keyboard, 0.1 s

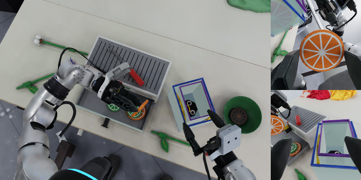R 160 650 100, -45 23 86, 89 19 42, 75. L 3 671 138, 86 4 -52, -20 -90 -40, 61. Camera 827, 0 96 26, 100 0 0

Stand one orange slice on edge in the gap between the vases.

R> a10 s1 i2 q3 L> d7 r4 s1 k3 l2 x6
